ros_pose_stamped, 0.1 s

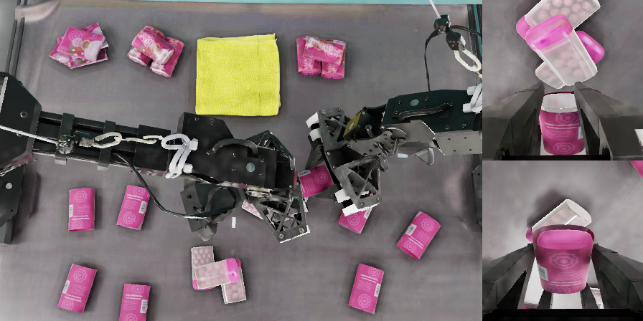R 14 -110 73, -13 33 -93, -94 -35 0, 41. L -10 -57 67, 9 -20 -98, 94 35 1, 20. Camera -169 6 806, 28 1 -96, 2 -100 0
right_pose: {position: {x: 0.0142, y: -0.1096, z: 0.0726}, orientation: {x: -0.808, y: 0.561, z: 0.151, w: 0.102}}
right_gripper: {position: 0.0412}
left_pose: {position: {x: -0.0097, y: -0.0574, z: 0.0670}, orientation: {x: 0.568, y: 0.816, z: -0.058, w: 0.095}}
left_gripper: {position: 0.0204}

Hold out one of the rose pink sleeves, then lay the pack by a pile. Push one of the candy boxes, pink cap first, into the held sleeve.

right_pose: {position: {x: 0.0134, y: -0.1079, z: 0.0737}, orientation: {x: -0.806, y: 0.562, z: 0.154, w: 0.105}}
right_gripper: {position: 0.0298}
left_pose: {position: {x: -0.0093, y: -0.0529, z: 0.0708}, orientation: {x: 0.564, y: 0.817, z: -0.065, w: 0.102}}
left_gripper: {position: 0.0197}
